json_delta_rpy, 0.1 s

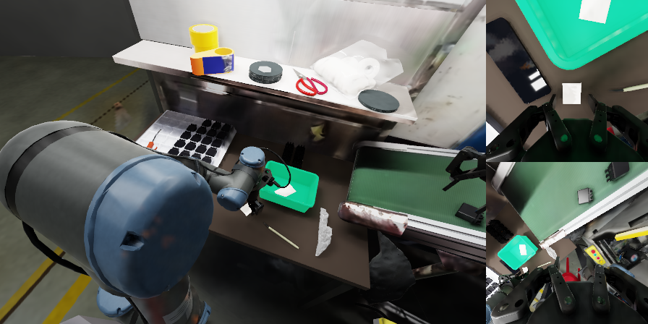R 378 -370 404, 0 0 -100, -65 -76 0, 60. L 400 118 22, 1 0 -100, -51 -86 -1, 69. Camera -6 20 778, 63 19 -75, 33 -94 3

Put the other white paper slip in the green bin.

{"left": {"position": {"x": 0.4, "y": 0.0, "z": -3.5}, "grip": 0.78}}
